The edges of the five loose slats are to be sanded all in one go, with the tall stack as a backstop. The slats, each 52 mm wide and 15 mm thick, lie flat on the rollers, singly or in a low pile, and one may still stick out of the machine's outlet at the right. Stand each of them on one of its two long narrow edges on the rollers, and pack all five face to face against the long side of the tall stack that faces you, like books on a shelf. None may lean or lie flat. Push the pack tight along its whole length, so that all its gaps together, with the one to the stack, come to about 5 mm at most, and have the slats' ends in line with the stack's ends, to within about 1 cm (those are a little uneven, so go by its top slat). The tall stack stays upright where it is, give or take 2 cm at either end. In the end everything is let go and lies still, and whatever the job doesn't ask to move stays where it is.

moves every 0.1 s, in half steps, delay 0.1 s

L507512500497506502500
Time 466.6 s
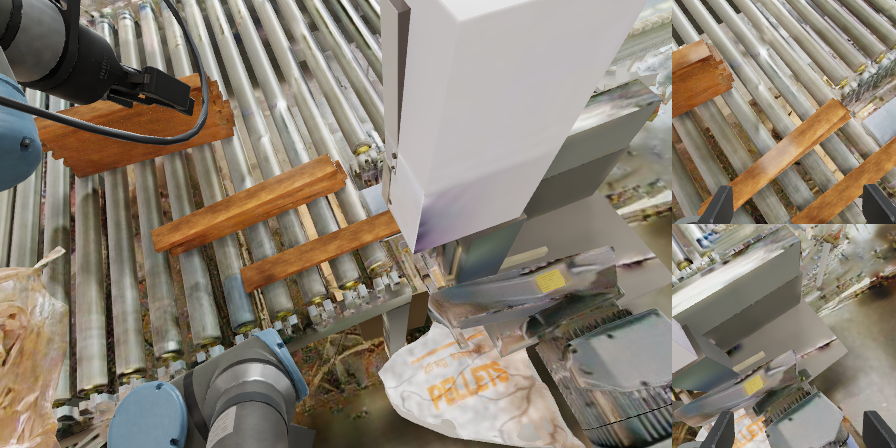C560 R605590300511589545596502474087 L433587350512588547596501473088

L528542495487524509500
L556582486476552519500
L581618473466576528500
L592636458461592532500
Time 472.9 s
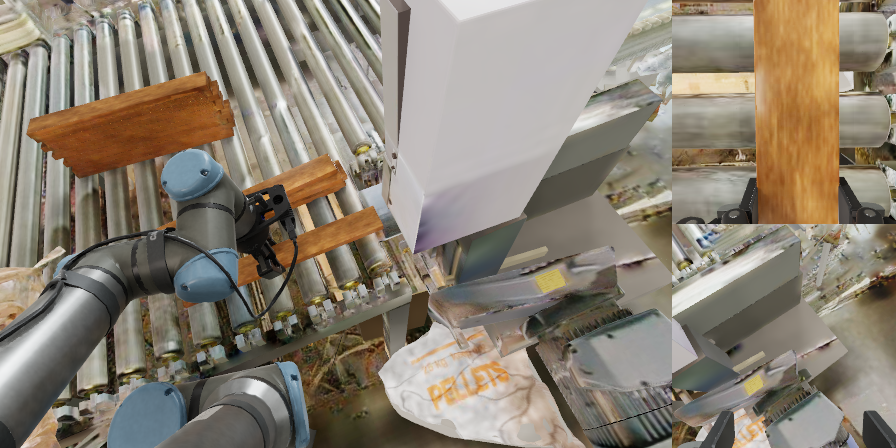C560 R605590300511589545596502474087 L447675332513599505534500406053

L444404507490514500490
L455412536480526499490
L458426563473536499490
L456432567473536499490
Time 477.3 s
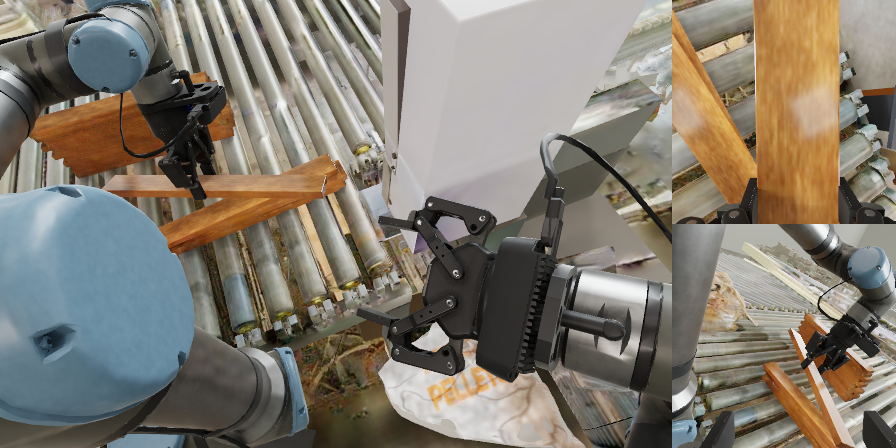C560 R494591293415530543529458586087 L424641354508593465491466406053

R417512567527496501500
R419522566530498501500
R422534566530498501500
R427544563530498501500
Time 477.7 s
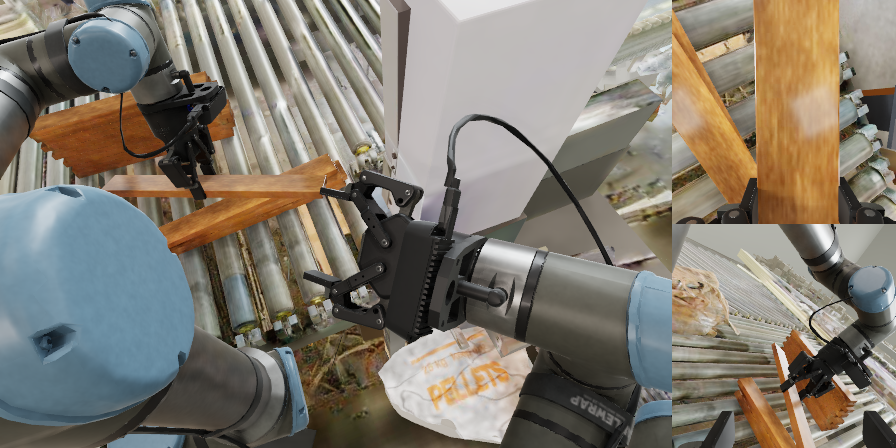C560 R479594305414521546527443578087 L424641354508593465491466406053

R433552558529498499500
R442560553530500501500
R450566547529500499500
R459572543527502501500
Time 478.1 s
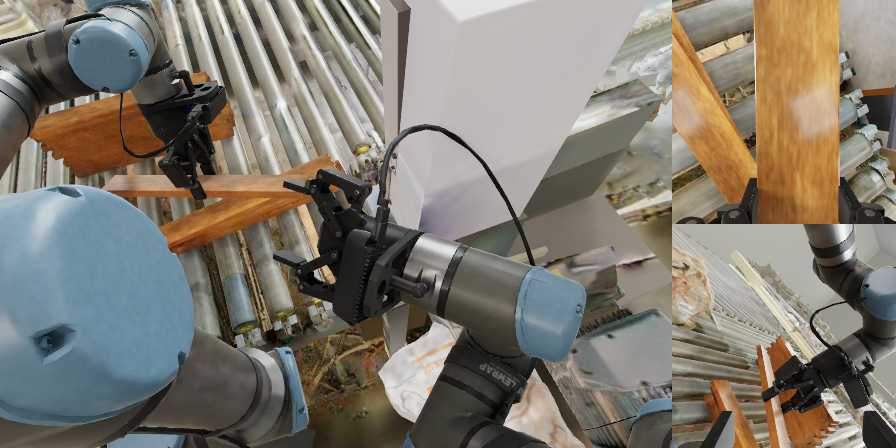C560 R468603315413512548527430566087 L424641354508593465491466406053

R468570534526500499500
R476570529523502498500
R483566521520502498500
R488558518517502500500
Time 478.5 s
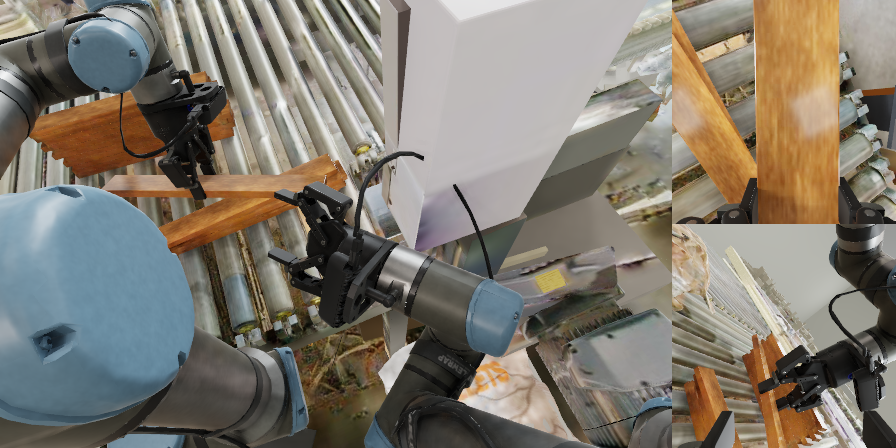C560 R462616321414505550527421554087 L424641354508593465491466406053

R494548512514500500500
R496536508510500500500
R498522504507500500500
R499510503
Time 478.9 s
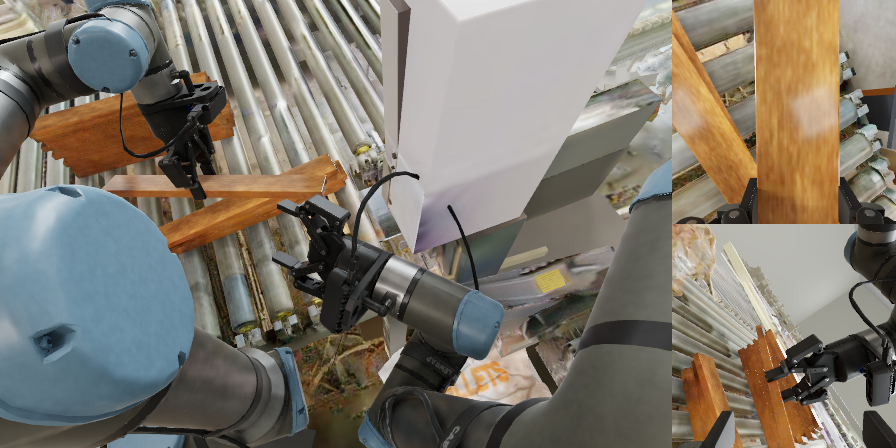C560 R461624323414501551527416548087 L424641354508593465491466406053

hold
hold
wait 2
L500486493494512502490
L500474486488524504490
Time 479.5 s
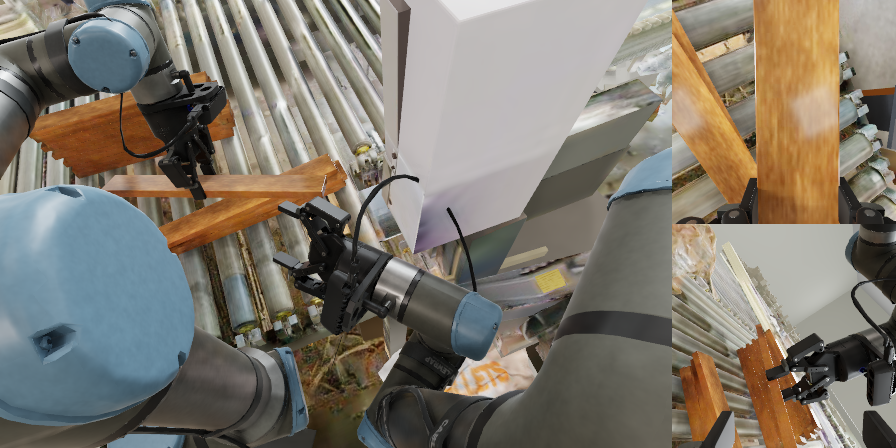C560 R461625323414500551527416547087 L424641354508593465490466407053

L498466477482534505490
L499472471482534505490
L500464468482536505490
L502456467483536507490
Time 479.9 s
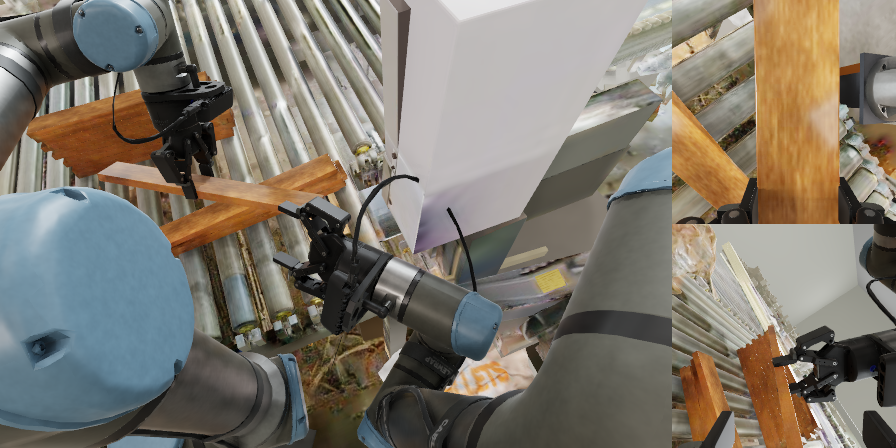C560 R461625323414500551527416547087 L424636349497589455474456414053

L501452470483536507490
L501456470483534507490
L500472483490522502490
L500488493496508501490
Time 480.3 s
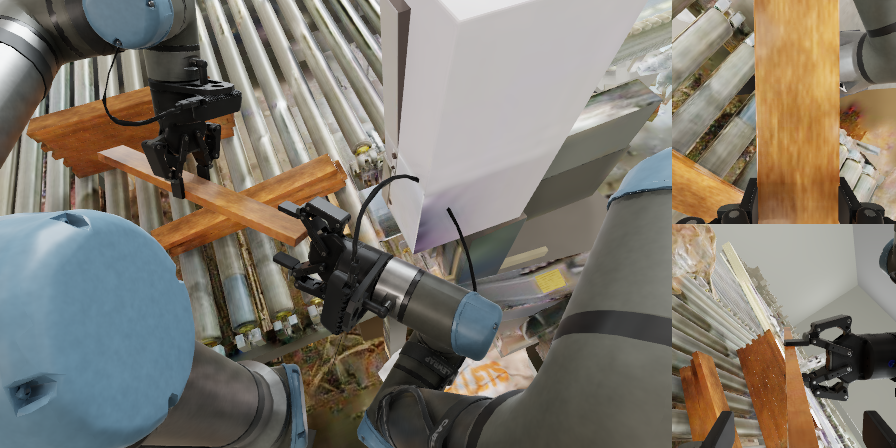C560 R461625323414500551527416547087 L424628344483584448459446426053

hold
hold
hold
hold
R500500500500500500460
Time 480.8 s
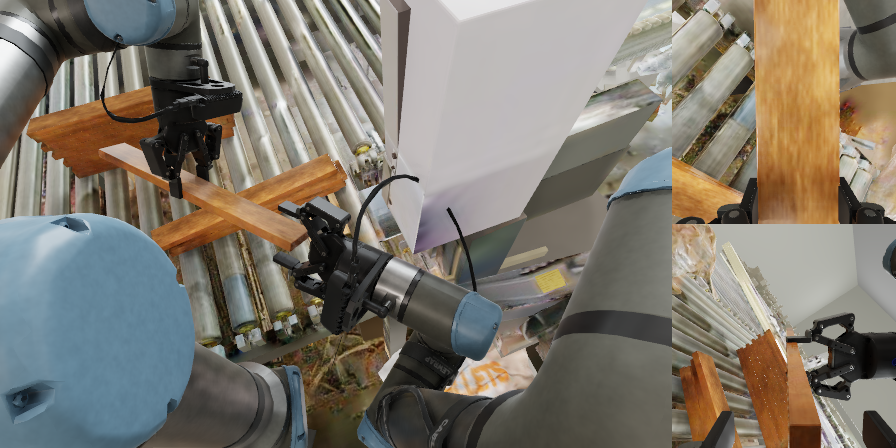C560 R461625323414500551527416546087 L424627343482583448457446428053

R500500500500500500460
R500500500500500500460
R500500500500500500460
R500500500500500500460
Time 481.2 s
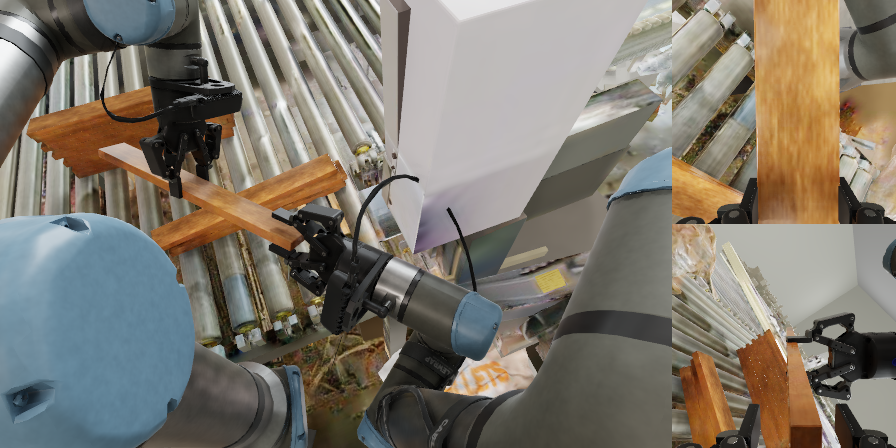C560 R461625323414500551527416546051 L424627343483583448458446428053

R500500500500500500460
R500500500500500500466
R500500500500500500481
R498500501500500500483
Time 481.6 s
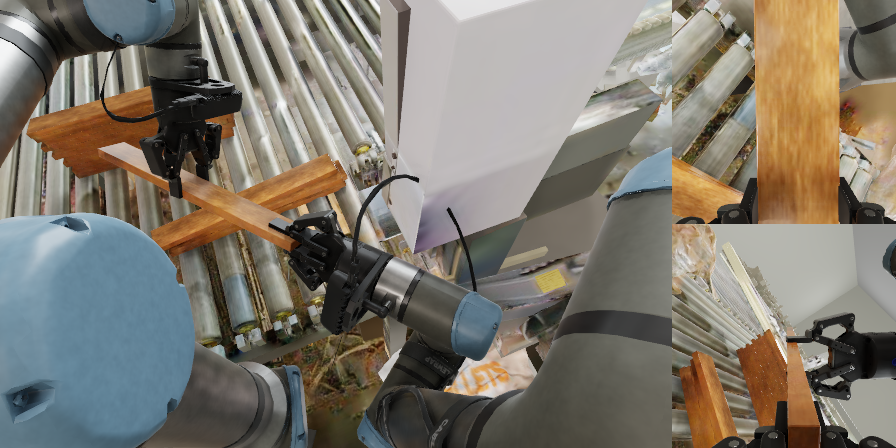C560 R461625323414500551527416546016 L424627343483583448458446427053

R498500501500500500483
R500500500500500500483 L500500500500500500528
L500500500500500500528
R500500500524500486490 L502498499493502507528
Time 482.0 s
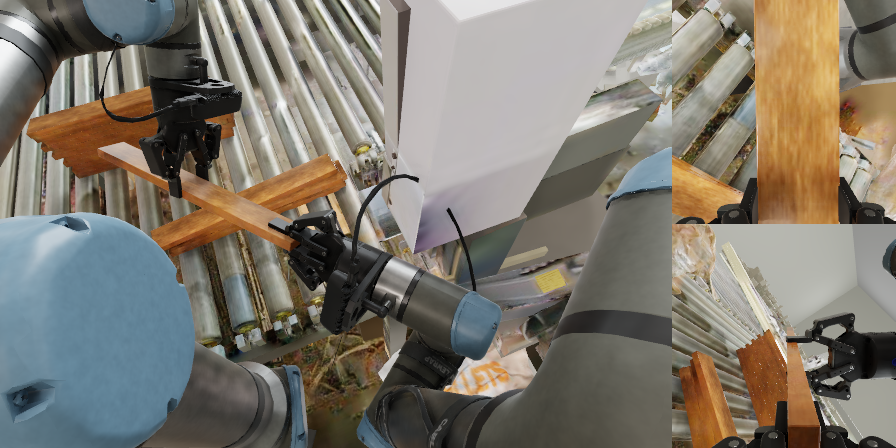C560 R461625323414500551528416546016 L424627343483583448458446427057

R500500500544500472490 L504496499486504512521
R500500500558500465490 L507496500483506517508
R500500500548500471490 L506496501486504512500
R499498498543500475490 L504498499488504511500
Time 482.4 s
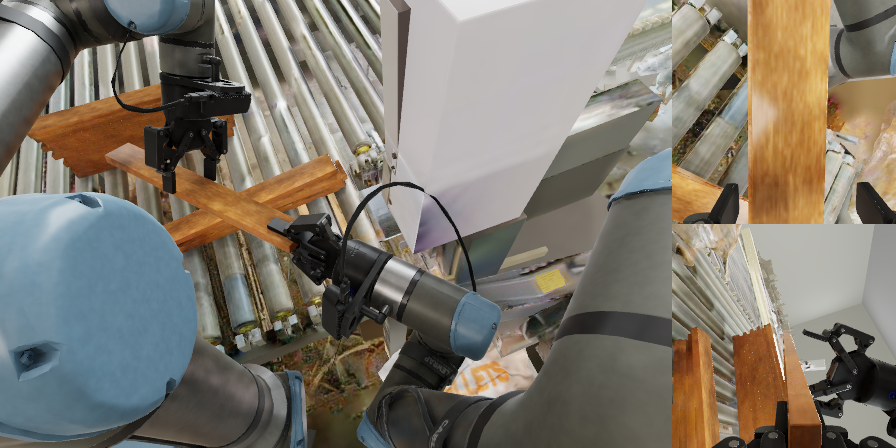C560 R461625323414501551515405527016 L424626343477579443460439432081

R499498498540500477490 L503498501488502511500
R499498498542500476490 L506500501488504511500
R502498499540500477490 L506498501488504511500
R500500500538500478490 L506498501490504510500
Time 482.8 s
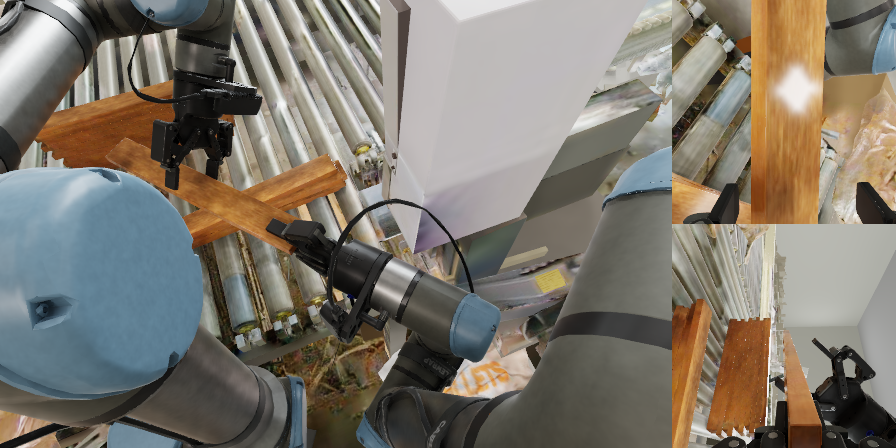C560 R461625323414500551498400498016 L425626343470572437463431438081

R500498500530500484490 L503500501491502508500
R500500500530500484490 L503500501491502508460
R500498500531500481490 L503500501488502508460
R500498500537500477490 L506500501488504508460
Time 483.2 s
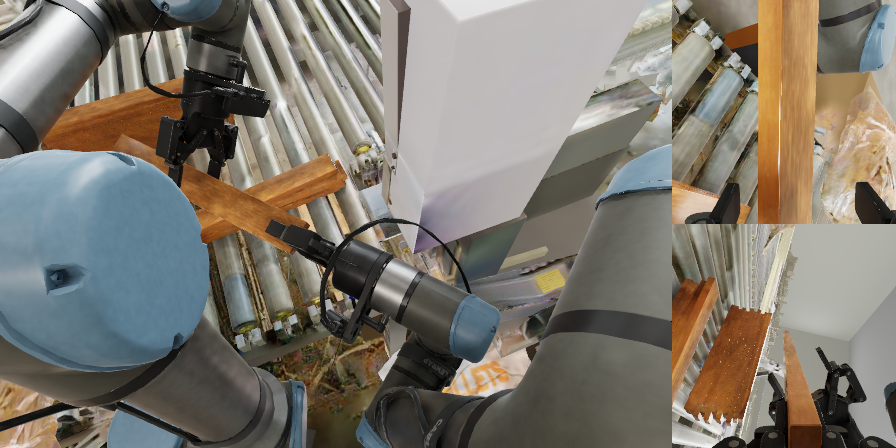C560 R461625323414500551487403478016 L426625343465566434467425443072

R499498498538500478490 L504500502488504508460
R502498499537500479490 L506500501490504510460
R500498500535500481490 L504500502490504510462
R500500500521502488490 L503500501493502507477
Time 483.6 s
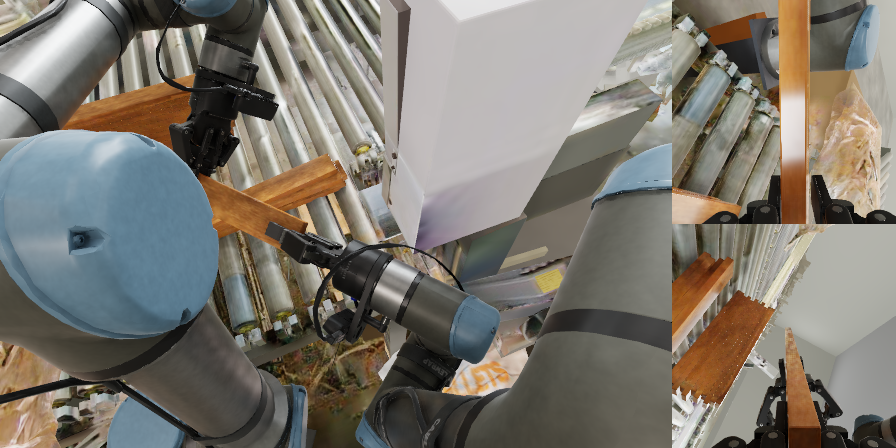C560 R461625323414500551474414456017 L427625343460560431470420448020

R500498500511500495490 L503502501497502502485
L502502499498500501484
L503502501499500498485
hold
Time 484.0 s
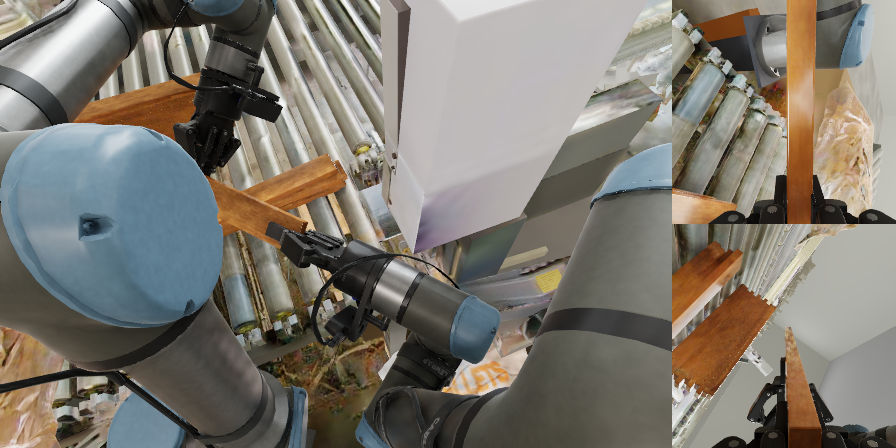C560 R461625323414500551471418450016 L427625344458558430471418450016

hold
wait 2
R499500498499500498540
R499500498499500498540
R499500498500500500540
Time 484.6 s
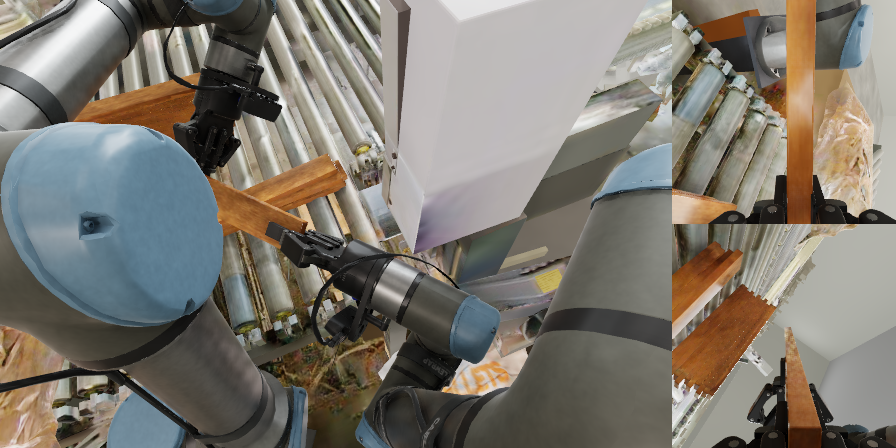C560 R461625323414500551471418450021 L427625343459558430471418450016

R500500500500500500540
R500500500500500500531
R500500500500500500518
R500498500500500500506
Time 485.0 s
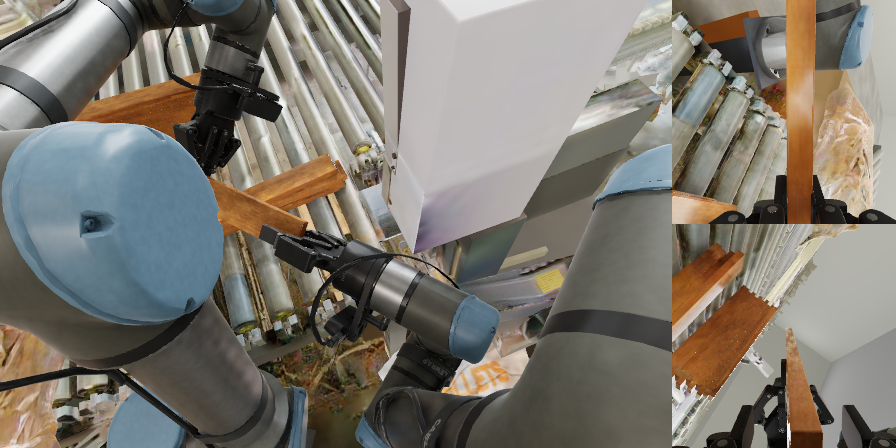C560 R461625323414500551470418450064 L427625343459558429471418451016

hold
hold
hold
L485478527514498493490
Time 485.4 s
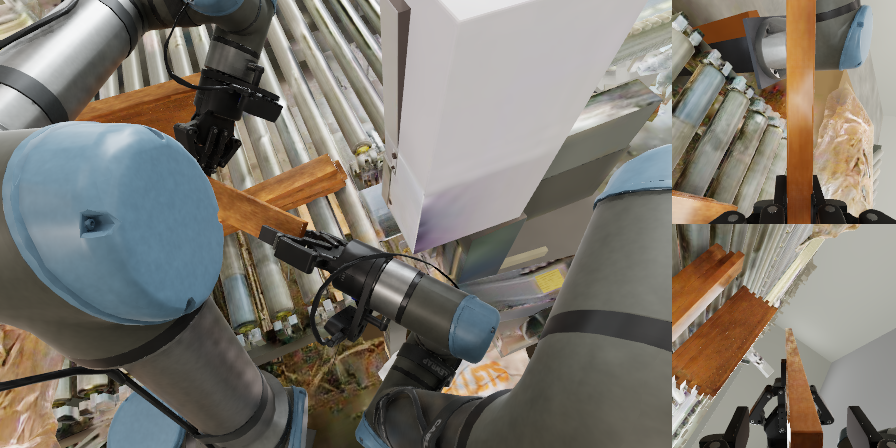C560 R461625323414501551470418450070 L427625343459557429471418451016

L473456555530494484490
L449432577541490479490
L435428574541486479490
L450452547525490487490
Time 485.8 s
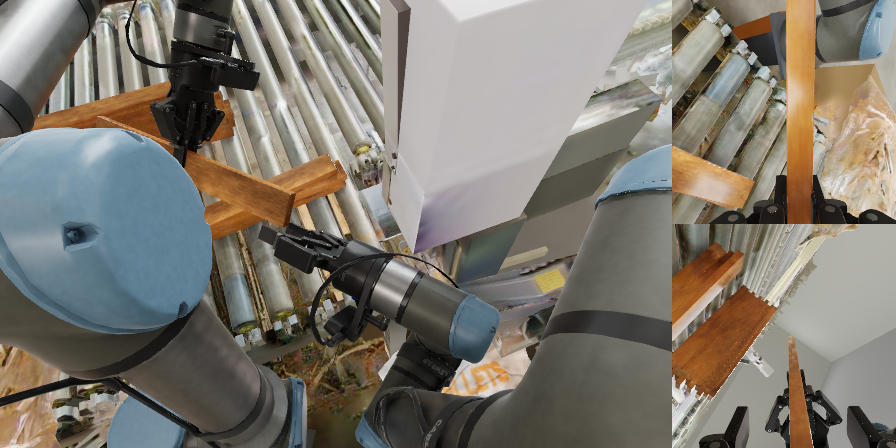C560 R461625323414500551470418450070 L423619351466570437466428439016

L478478520513496494490
hold
hold
L498502504503498501490
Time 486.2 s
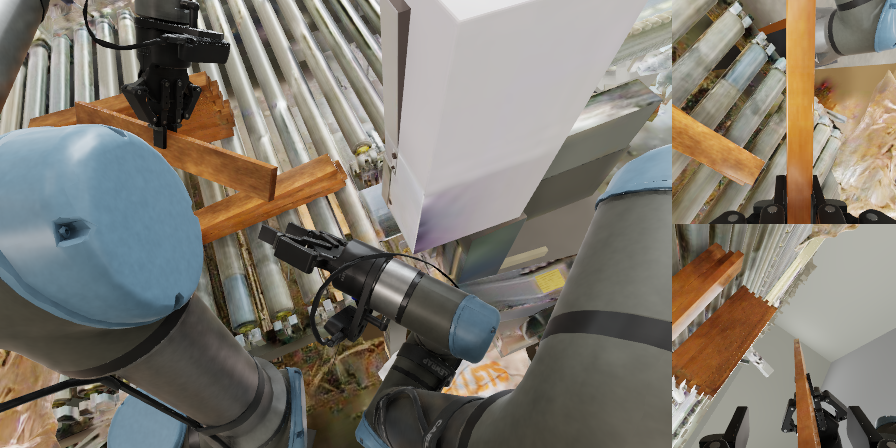C560 R461625323414500551470418450070 L417613357472578444465438430016

L493510515510492500490
L486522529520482498490
L477534545532472497490
L469540558541464496490
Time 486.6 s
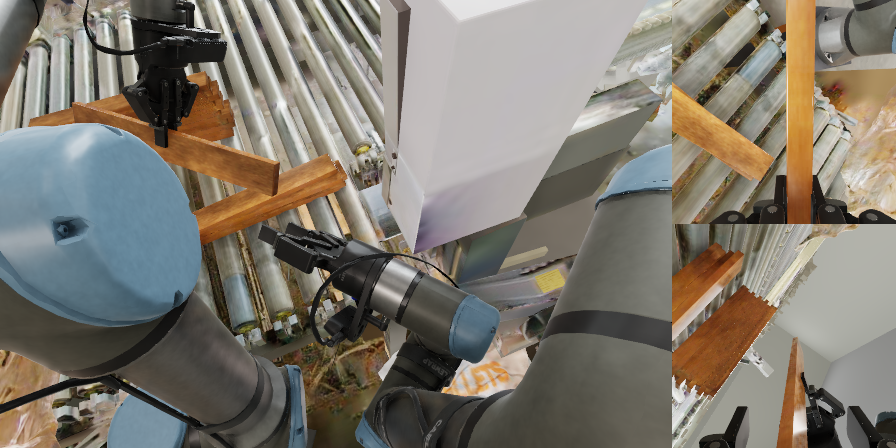C560 R461625323414500551470418450070 L416616361476582449469443424016

L460540572545460495490
L451536580550458495490
L443528586553456495490
L435520586555456496490
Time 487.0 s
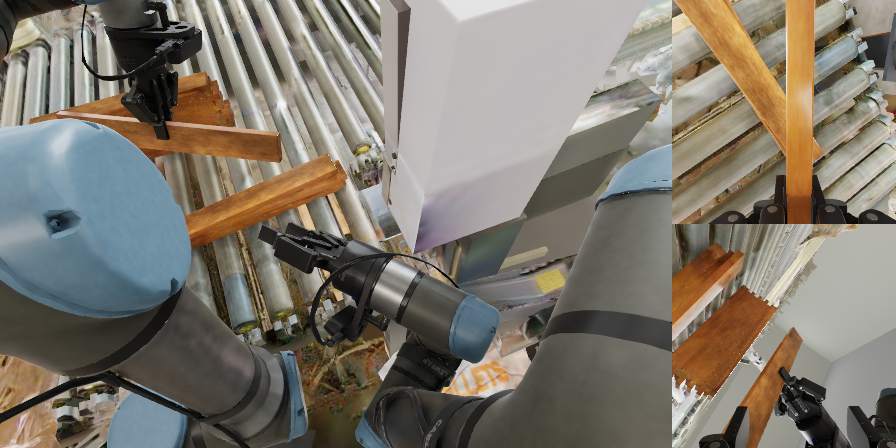C560 R461625323414500551470418450070 L408623374489595470489469406016

L432508584553460495490
L430500575550464495490
L435490564544468496490
L442486550539472497490
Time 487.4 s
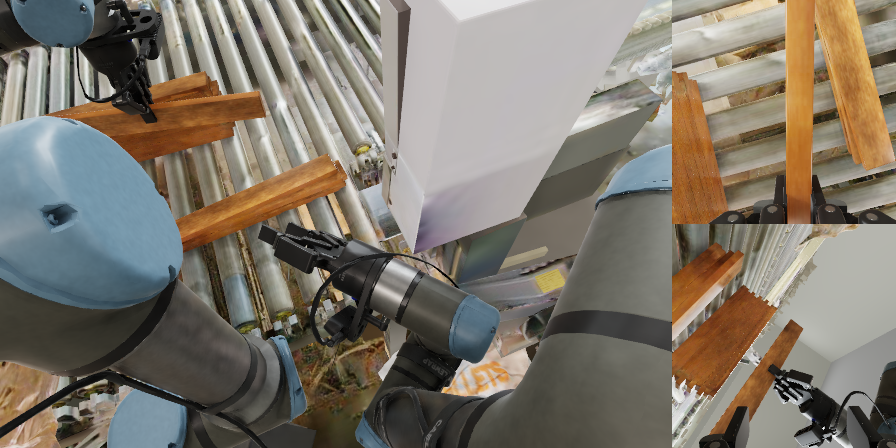C560 R461625323414500551470418450070 L397625388496600500512501401016

L456486538529480499490
L472490522519488499490
L485494510507494500490
L494498502
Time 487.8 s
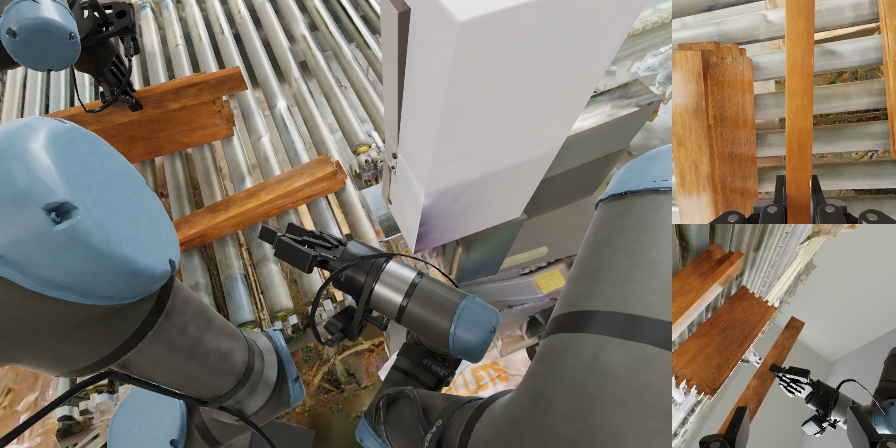C560 R461625323414500551470418450070 L389623395496599516523517404016

hold
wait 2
L481528508497500499490
L440604522492500498490
L392700531482500498490
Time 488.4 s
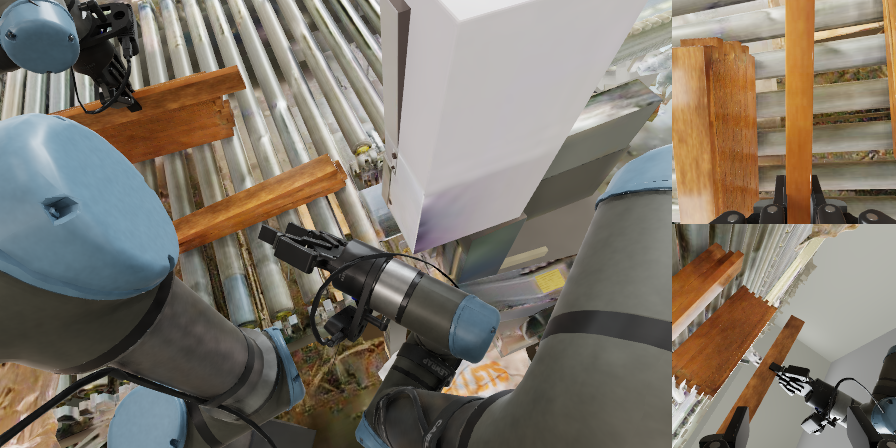C560 R461625323414500551470418450070 L387626396496599516524516404016

L370768519475500495490
L412686507482500495490
L433664491485500493490
L456614489491500497490
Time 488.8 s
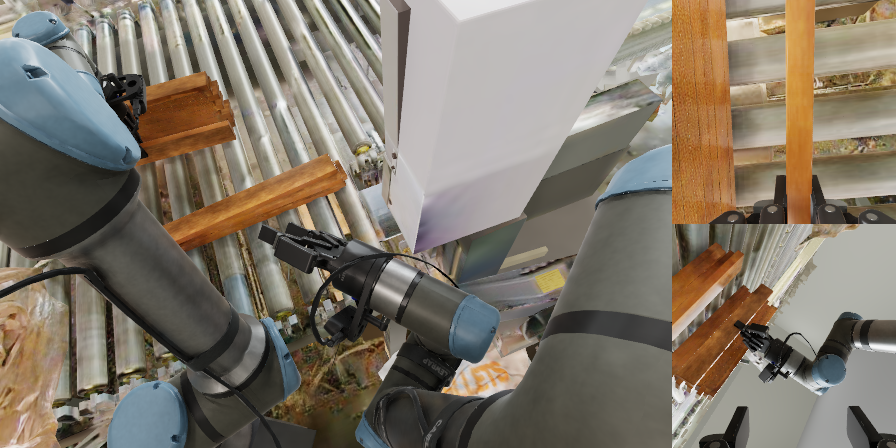C560 R461625323414500551470418450070 L369662399499600504524504403016

L463598489491500497490
L492526496
hold
hold
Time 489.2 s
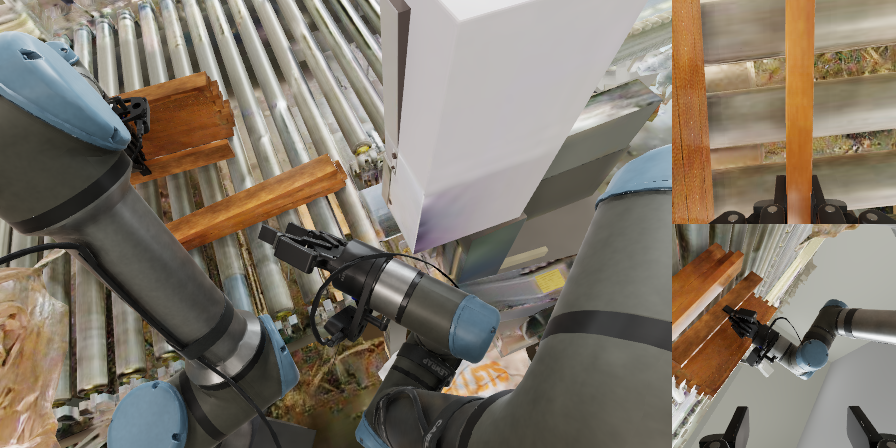C560 R461625323414500551470418450070 L364676397500600500524500403016

hold
L500502500
L498504501
L499506503
L498506504
L499504503
L499504503
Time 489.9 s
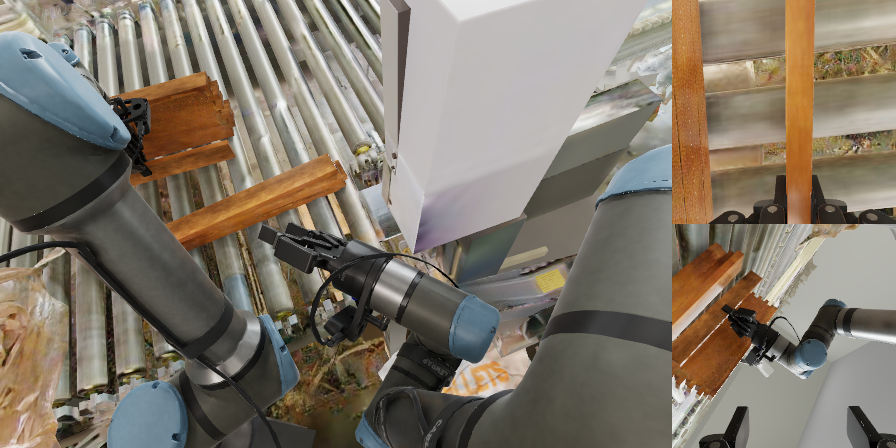C560 R461625323414500551470418450070 L364676398500600500524499403016

L501504502
L501506502
L500506500
L500506500
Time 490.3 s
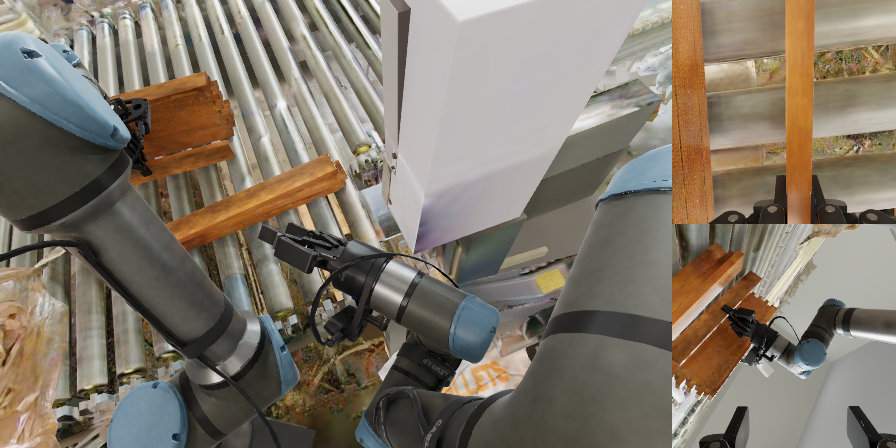C560 R461625323414500551470418450070 L363677398500600500524500403016

L502506499
L502506499
L502506499
L500506500
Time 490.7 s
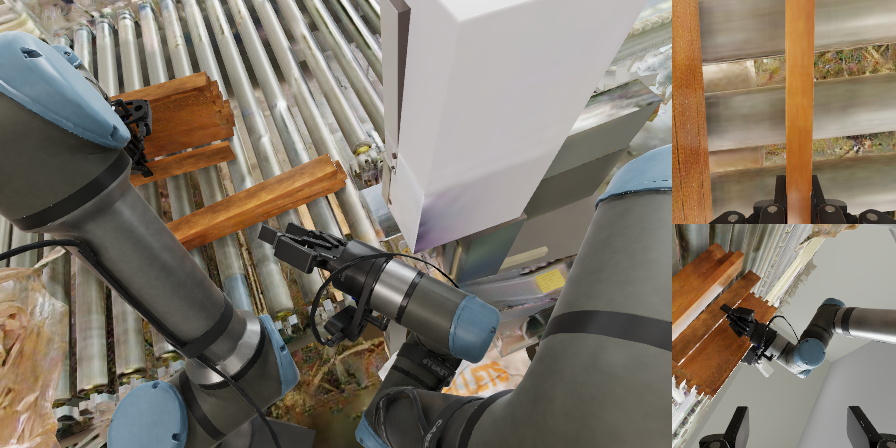C560 R461625323414500551470418450070 L363678398500600500524500403016

L500506500
L500506500
L500506500
L500506500
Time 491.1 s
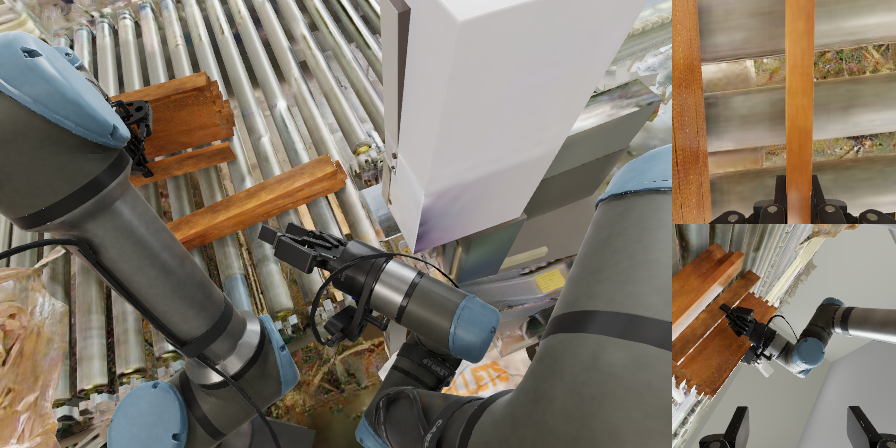C560 R461625323414500551470418450070 L363678398500600500524500403016

L502506499
L502506499
L502508499
L500500500
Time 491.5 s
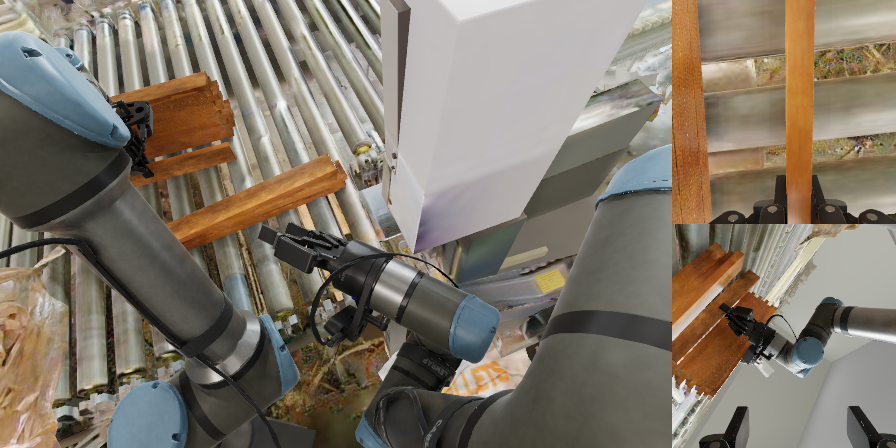C560 R461625323414500551470418450070 L363679398500600500524500403016

L500500500
L502498496
hold
L502498499500500500514
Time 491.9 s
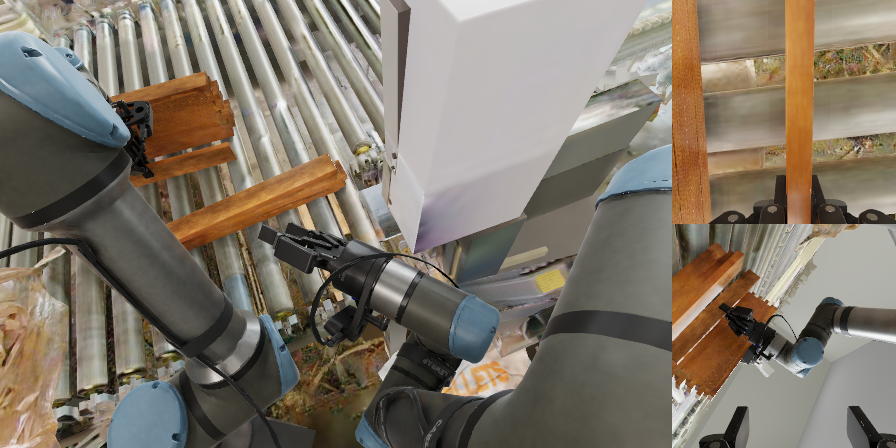C560 R461625323414500551470418450070 L363679398500600500524500403016

L502498499500500500509
L502498499500500500509
hold
L500466500
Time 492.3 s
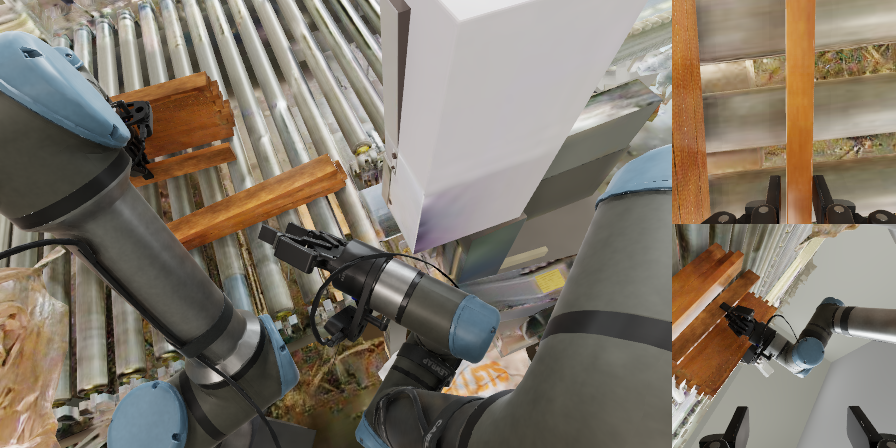C560 R461625323414500551470418450070 L364678398500600500524500403025

L500432500
L513412469500496500500
L529420436500494500500
L542430410500490500540
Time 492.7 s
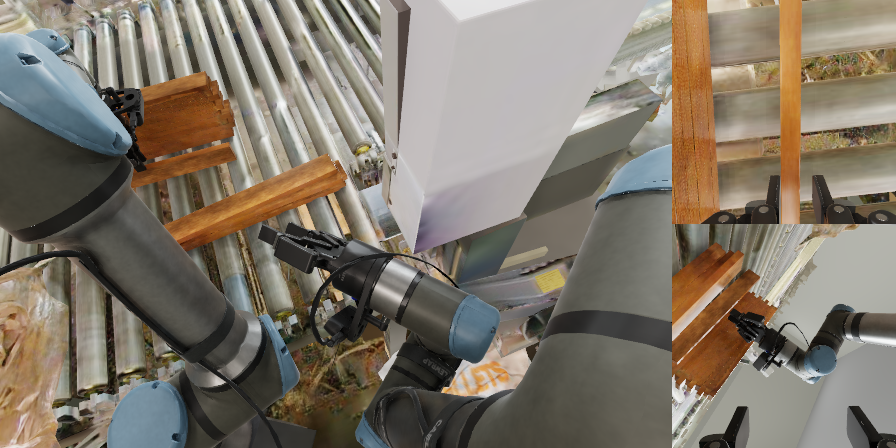C560 R461625323414500551470418450070 L364669397500600499524499403025

L542432410501490502540
L542432410501488502540
L541432408500490500540
L541432408500490500536
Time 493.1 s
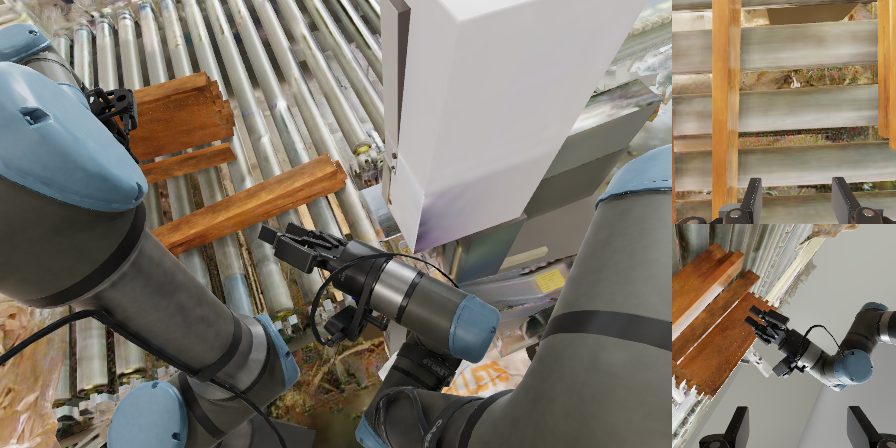C560 R461625323414500551470418450070 L373655378500600500531500405058

L541434408500490500524
L541434408501490502512
L541434408500490500500
L543434407500490500500
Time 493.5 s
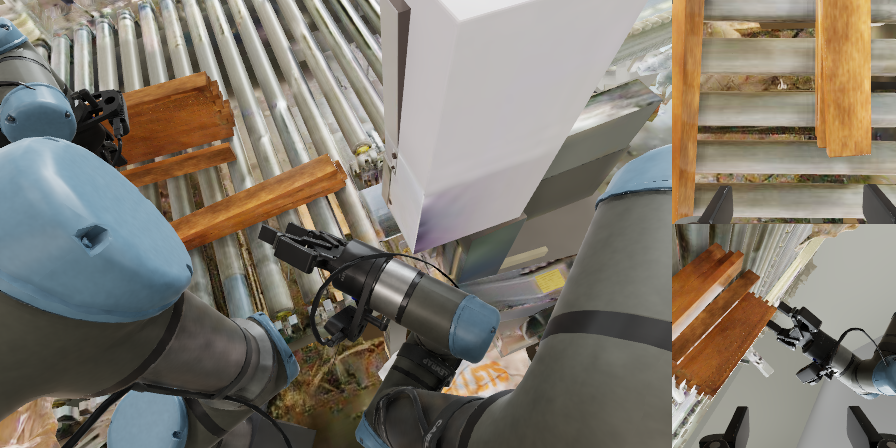C560 R461625323414500551470418450070 L381643362500600500537500407088

L541434408500490500500
L528458442500494500500
L510482476
hold
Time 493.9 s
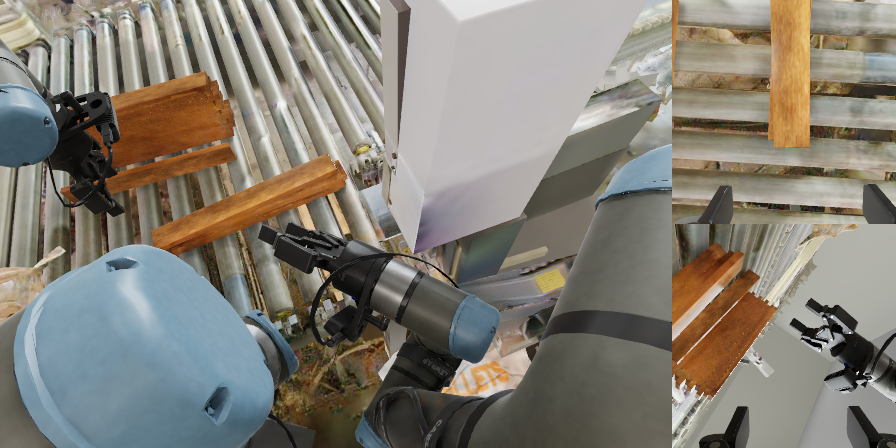C560 R461625323414500551470418450070 L387633348500600500541500409088

hold
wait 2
L511516516
L551560552
L609618590
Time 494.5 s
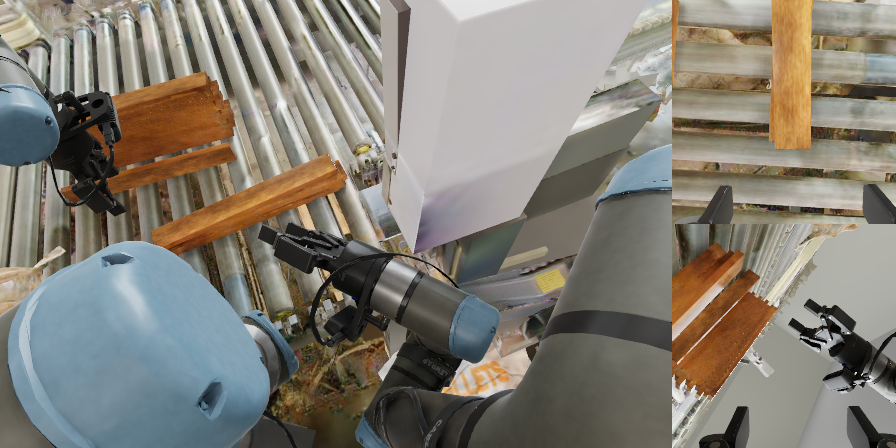C560 R461625323414500551470418450070 L388635350500600500541500409088

L667666604
L697680585
L693664551
L640612520
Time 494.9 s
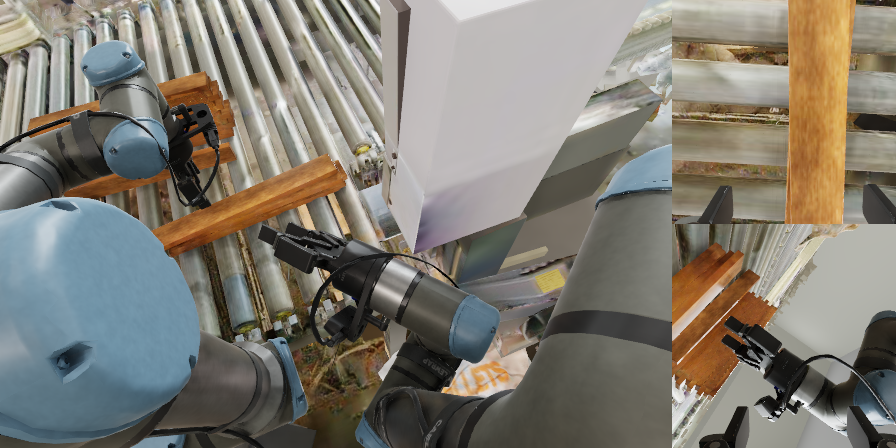C560 R461625323414500551470418450070 L417662366500600500541500409088

L568554504
L518514497
hold
hold
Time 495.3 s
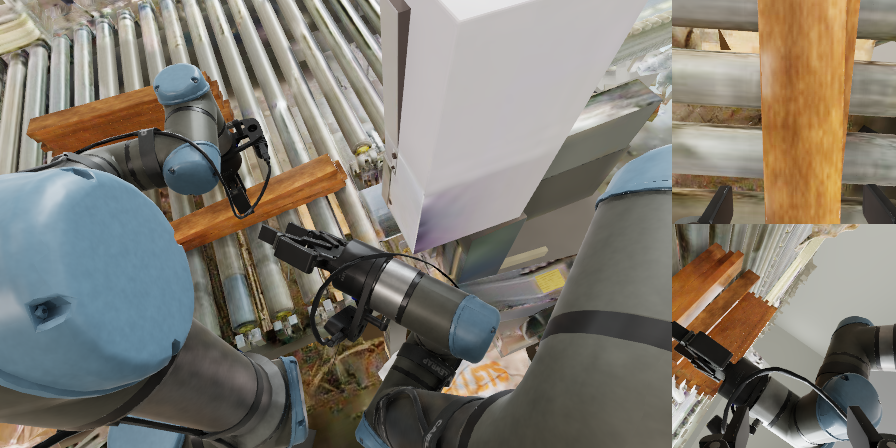C560 R461625323414500551470418450070 L430673368500600500541500409088

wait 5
R500500500461500525500 L500500500500498500460
R500500500421502547500 L500500500500498500460
R500500500392502565500 L500500500500498500460
R500502500391500564500 L500500500500500500460
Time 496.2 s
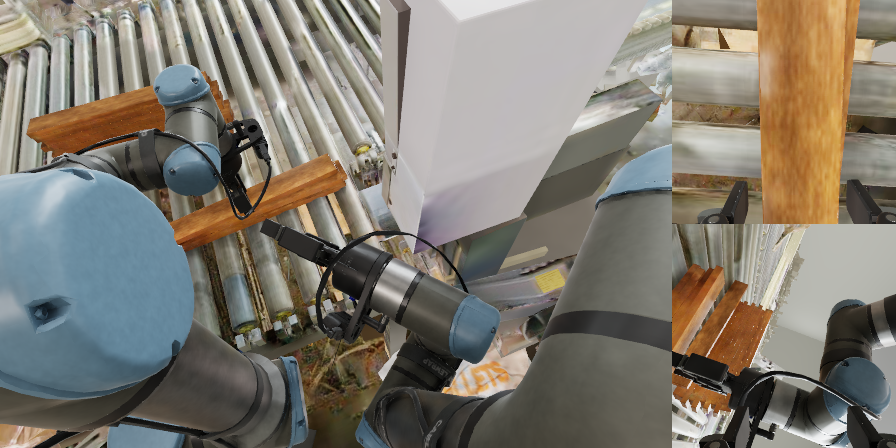C560 R461625323414500551486404477070 L430673368500600500542500409062

R500502500392500565500 L500500500500500500460
R500500500391500564500 L500500500500500500460
R500500500431500541500 L500500500500500500460
R499500498471498518500 L500500500500500500460
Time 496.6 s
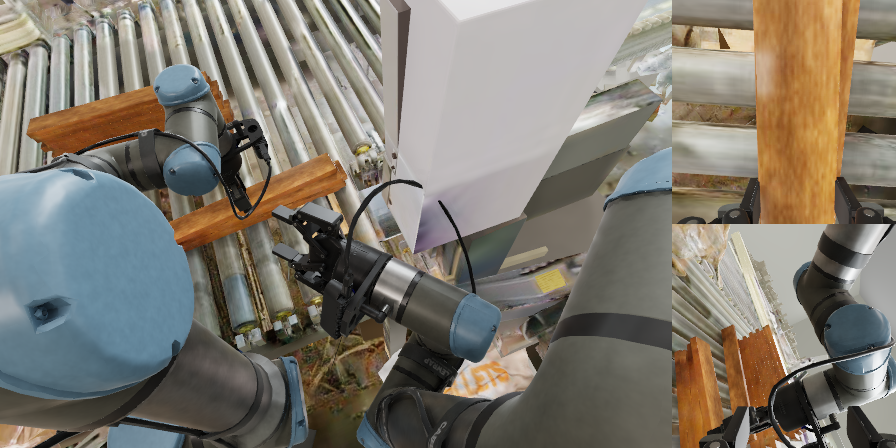C560 R461625323414500551524412541070 L430673368500600500542500409052

hold
hold
L500474500
L500448500
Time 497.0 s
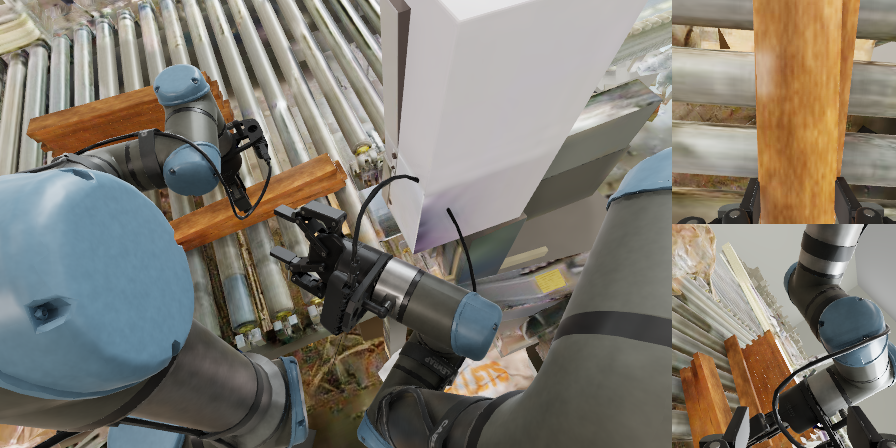C560 R461625323414500551528416547070 L430673367500600500542500409052

L498430501493514500490
L500434500484528501490
L499438498478538500490
L501440494477538502490
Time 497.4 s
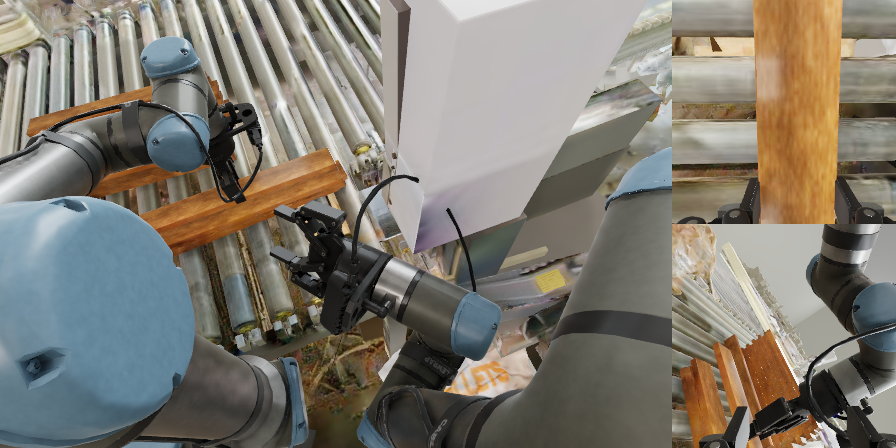C560 R461625323414500551528416547070 L430662367499600493533494406052

L499440491477538502490
L499440488477538502490
L497442485477538502490
L497444482477538502490
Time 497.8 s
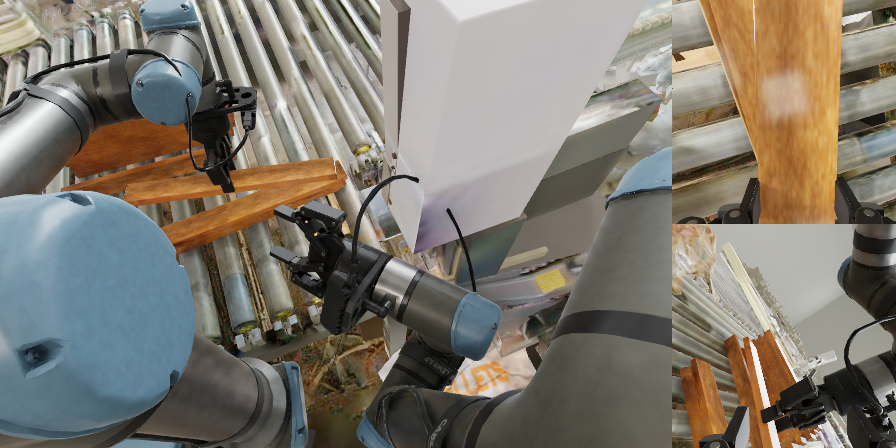C560 R461625323414500551528416547070 L429651365495598480510480403052

L498444480477538502490
L497444475476538500490
L497446471476538500490
L496450469476538500490
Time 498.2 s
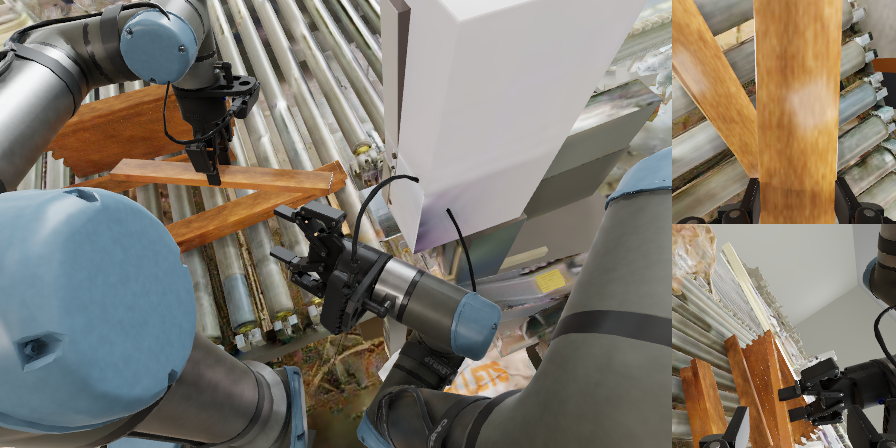C560 R461625323414500551528416547070 L429640361489594467488466407052

L494448446477538502490
L491442424477538502490
L491444414477538502490
L491450424477538502490
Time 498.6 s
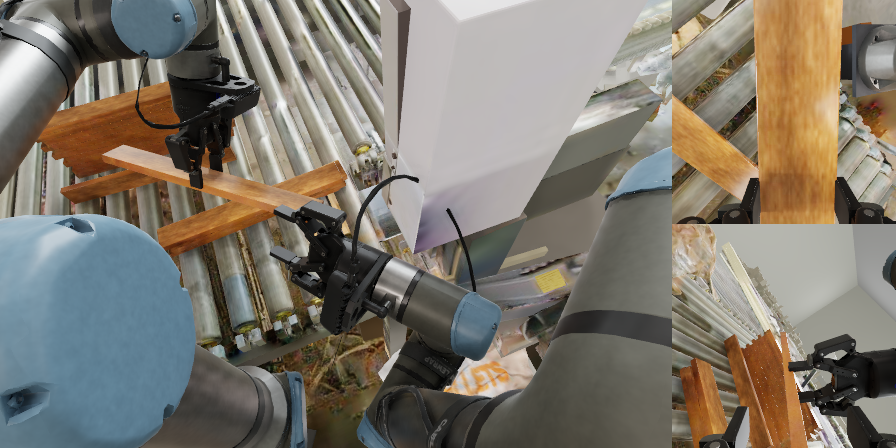C560 R461625323414500551528416547070 L427631350479588457467453418052

L496472456484524501490
L499486481493510500490
hold
hold
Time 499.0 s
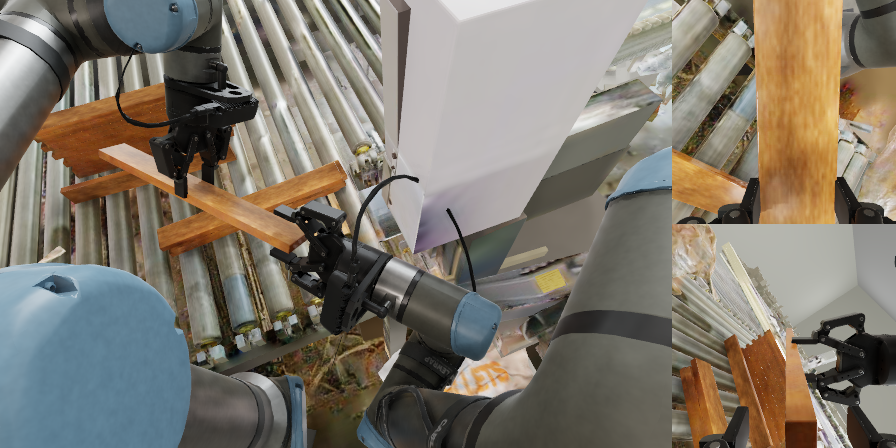C560 R461625323414500551528416547070 L427626342472584453457446428052

hold
hold
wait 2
R500500500500500500460
R500500500500500500460
